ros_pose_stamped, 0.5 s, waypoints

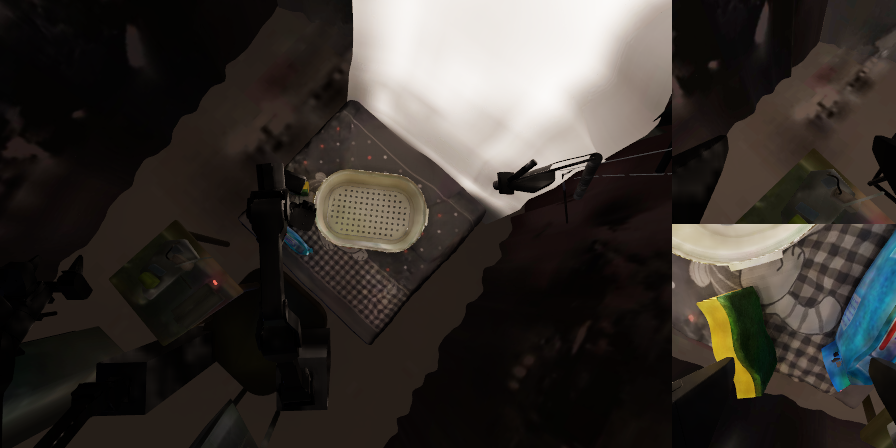R 471 -227 124, 20 -1 -98, -91 38 -19, 80. L 346 244 272, 76 -2 -65, -2 -100 0, 86. Camera 308 -357 1119, 12 0 -99, -3 -100 0
right_pose: {position: {x: 0.4714, y: -0.2268, z: 0.1237}, orientation: {x: -0.554, y: 0.827, z: -0.061, w: 0.079}}
right_gripper: {position: 0.0799}
left_pose: {position: {x: 0.3465, y: 0.2442, z: 0.2722}, orientation: {x: 0.908, y: -0.011, z: 0.419, w: 0.006}}
left_gripper: {position: 0.0860}

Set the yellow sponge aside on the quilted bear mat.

right_pose: {position: {x: 0.5194, y: -0.2301, z: 0.1317}, orientation: {x: -0.651, y: 0.737, z: -0.131, w: 0.122}}
right_gripper: {position: 0.0805}
left_pose: {position: {x: 0.3463, y: 0.2441, z: 0.2721}, orientation: {x: 0.908, y: -0.011, z: 0.419, w: 0.007}}
